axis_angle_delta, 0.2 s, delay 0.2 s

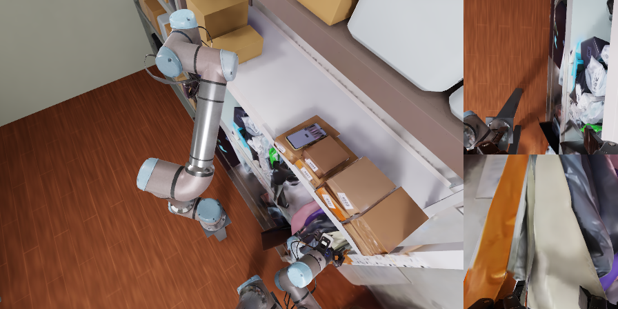R 419 -153 360, 87 -5 -50, 3 100 -5, 62. L 203 602 711, 6 -12 -99, 100 3 6, 87. Camera -21 34 1403, 23 37 -90, 85 -52 0

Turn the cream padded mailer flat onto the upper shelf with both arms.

right position: 0.6 0.1 -0.1; rotation: -0.20 -0.69 -0.69 0.1; gripper: 6.1
left position: 0.0 0.0 0.0; gripper: 8.8
